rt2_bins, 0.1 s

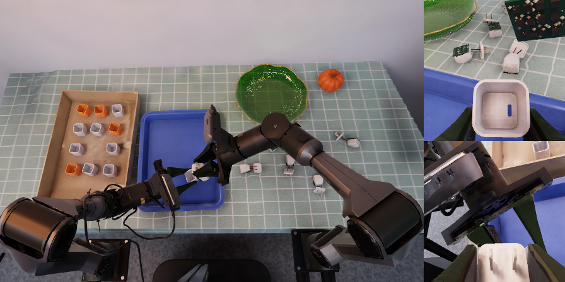R 197 22 209, -17 79 -59, 95 -3 -31, 29. L 197 54 106, 36 -85 -39, -93 -35 -8, 31. Camera -3 -2 900, 36 -1 -93, -4 -100 0

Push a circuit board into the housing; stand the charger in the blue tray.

0 127 132 124 129 128 129 255 128 128 128 129 129 128 255
